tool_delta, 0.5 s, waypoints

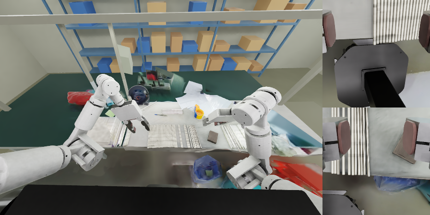R 335 642 447, 1 91 41, 100 0 -2, 70. L -162 724 455, 26 97 -1, 96 -26 -2, 102. Base. Camera 886, -1 73 69, 100 1 0

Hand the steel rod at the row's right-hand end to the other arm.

R500500500500500500501 L500500500500500500500 B524507500
